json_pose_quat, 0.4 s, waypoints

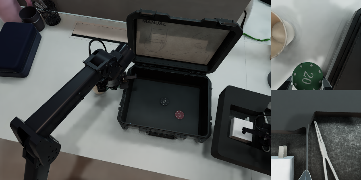R 344 -357 205, 48 -5 -88, -11 -99 0, 1. L 448 139 127, 24 11 -96, 35 -94 -2, 37. Camera 146 -7 778, 42 8 -91, 19 -98 0
{"right": {"position": [0.344, -0.357, 0.205], "rotation": [0.013, 0.967, -0.051, 0.248], "gripper": 0.001}, "left": {"position": [0.448, 0.139, 0.127], "rotation": [0.035, -0.976, -0.175, -0.128], "gripper": 0.037}}

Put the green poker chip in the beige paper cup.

{"right": {"gripper": 0.000}, "left": {"position": [0.465, 0.202, 0.142], "rotation": [0.020, -0.979, -0.173, -0.105], "gripper": 0.035}}
